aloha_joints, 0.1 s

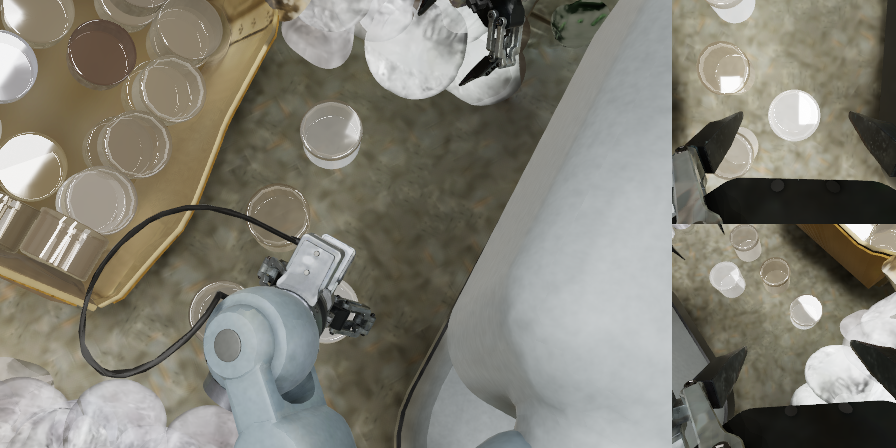R joints -46 -10 -41 137 49 -17 0, 215 -215 289, 28 41 -87, 83 -57 0, 101. L joints 75 -51 1 -121 38 38 71, 203 83 174, -1 -34 -94, -100 -1 1, 100. Camera 130 189 1067, 11 -20 -97, -87 -49 0
[1.310, -0.896, 0.013, -2.111, 0.667, 0.668, 1.232, 0.99, -0.808, -0.169, -0.723, 2.383, 0.851, -0.301, 0.000, 1.00]

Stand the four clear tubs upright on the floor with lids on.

done
